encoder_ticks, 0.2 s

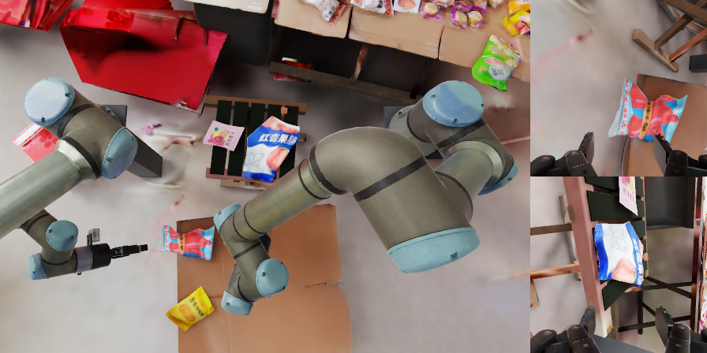R joints 209 -40 91 -88 -127 -114, -204 -42 427, 84 -26 -48, 46 -14 87, 64. L joints -128 -28 129 -155 -63 -58, -339 402 227, 14 -70 -70, 13 -69 71, 64. Camera -304 -23 1426, 18 -1 -98, 0 -100 1
4428,1589,3078,1043,604,746,64,590,1735,3516,290,1332,1387,64

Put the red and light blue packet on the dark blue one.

4568,1536,3117,1085,695,811,64,590,1735,3516,290,1332,1387,64
